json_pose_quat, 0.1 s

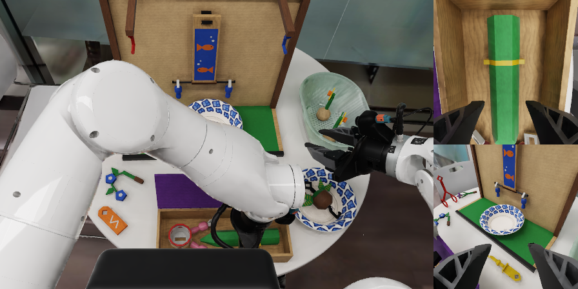R 387 -267 253, 67 58 -47, 65 -76 0, 37. L 262 -128 52, 3 0 -100, -100 0 -3, 42. Camera 3 -3 847, 53 -8 -84, -6 -100 6
{"right": {"position": [0.387, -0.267, 0.253], "rotation": [0.180, -0.805, -0.297, -0.481], "gripper": 0.037}, "left": {"position": [0.262, -0.128, 0.052], "rotation": [0.010, -0.708, 0.706, -0.012], "gripper": 0.042}}

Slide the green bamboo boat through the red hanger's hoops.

{"right": {"rotation": [0.179, -0.805, -0.298, -0.481]}, "left": {"position": [0.262, -0.127, 0.043], "rotation": [0.009, -0.708, 0.706, -0.012]}}
